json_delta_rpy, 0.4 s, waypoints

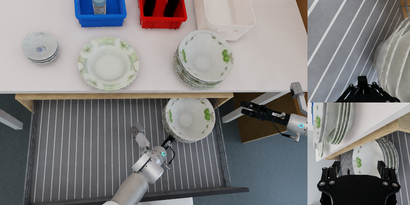R 364 -252 50, 45 73 -51, -8 -53 -84, 71. L 300 -37 -182, 47 -48 -74, 52 -52 68, 0. Camera 150 195 728, 32 -18 -93, -5 -98 17

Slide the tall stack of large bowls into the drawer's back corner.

{"right": {"position": {"x": 0.1, "y": 0.0, "z": 0.1}, "rotation": {"roll": 0.1, "pitch": 0.1, "yaw": 0.0}, "grip": 1.00}, "left": {"position": {"x": 39.6, "y": -32.4, "z": 4.1}, "rotation": {"roll": -0.4, "pitch": -0.8, "yaw": 0.2}, "grip": 0.02}}
